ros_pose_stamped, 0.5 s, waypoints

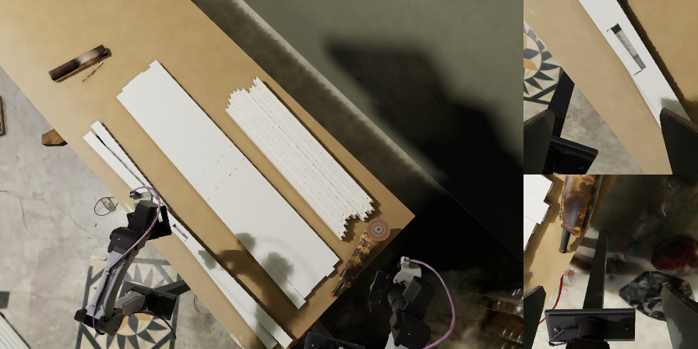R 272 -430 304, 43 -1 -90, -3 -100 0, 87. L 278 365 225, 33 13 -93, 43 -90 3, 79. Camera 287 -26 1456, 22 6 -97, 25 -97 -1
right_pose: {position: {x: 0.2721, y: -0.4302, z: 0.3043}, orientation: {x: 0.975, y: -0.014, z: 0.222, w: 0.002}}
right_gripper: {position: 0.0870}
left_pose: {position: {x: 0.2782, y: 0.3645, z: 0.2252}, orientation: {x: -0.958, y: -0.220, z: -0.181, w: 0.028}}
left_gripper: {position: 0.0788}

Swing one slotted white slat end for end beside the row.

left_pose: {position: {x: 0.2873, y: 0.3340, z: 0.0762}, orientation: {x: -0.860, y: -0.489, z: -0.122, w: 0.077}}
left_gripper: {position: 0.0780}
